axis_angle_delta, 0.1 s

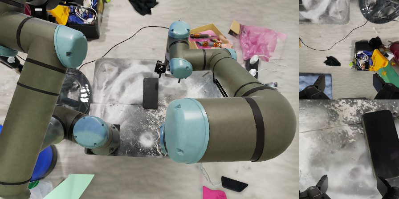R 291 -67 48, -17 5 -98, 19 98 2, 88. L 372 293 437, 51 0 -86, 0 100 0, 87. Camera -114 -3 981, 30 3 -95, 3 -100 -2

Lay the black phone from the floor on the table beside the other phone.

right position: 2.5 -7.9 0.3; rotation: 0.02 -0.06 -1.00 8.5
left position: 0.0 0.0 0.0
